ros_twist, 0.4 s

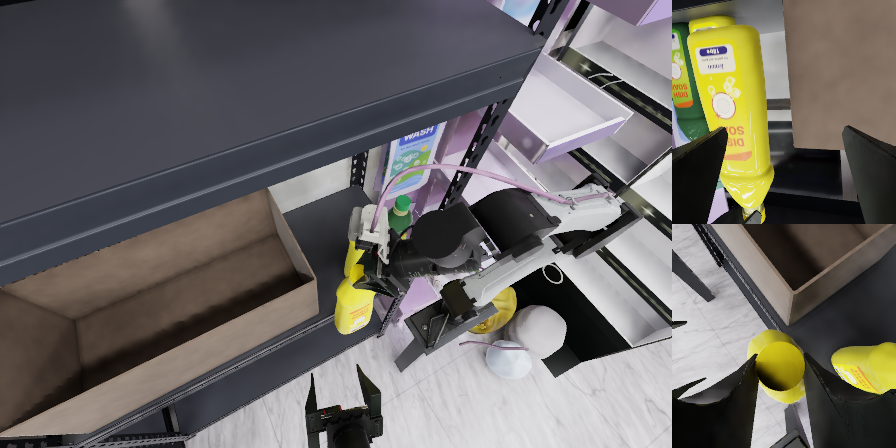R 93 -160 299, 50 69 -52, 81 -58 2, 32. L -12 -62 128, 80 -17 -57, 28 96 10, 86. Camera -86 -22 800, 48 -26 -84, -47 -88 0

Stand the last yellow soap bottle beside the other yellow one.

right_twist: {linear: {x: 0.074, y: 0.011, z: -0.013}, angular: {x: -0.01, y: -0.10, z: 0.04}}
right_gripper: {position: 0.000}
left_twist: {linear: {x: -0.001, y: 0.001, z: 0.000}, angular: {x: 0.00, y: 0.00, z: 0.00}}
left_gripper: {position: 0.087}
